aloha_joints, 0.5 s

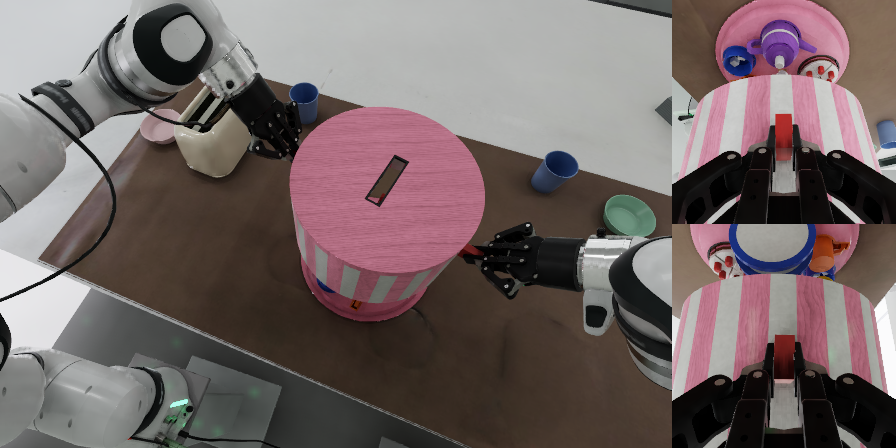R joints 9 -21 2 -137 57 120 83, 445 -140 270, 9 74 -66, -99 14 2, 16. L joints 1 -5 -9 -109 -37 99 -77, 514 220 285, -9 -58 -81, 99 -16 0, 16. Camera 151 -4 859, 40 16 -90, 36 -93 -1
[0.018, -0.084, -0.149, -1.901, -0.638, 1.721, -1.345, 0.18, 0.157, -0.373, 0.044, -2.383, 0.999, 2.086, 1.442, 0.18]

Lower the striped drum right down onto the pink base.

[0.022, -0.093, -0.157, -2.097, -0.665, 1.893, -1.257, 0.00, 0.184, -0.256, 0.043, -2.431, 1.127, 2.188, 1.252, 0.00]
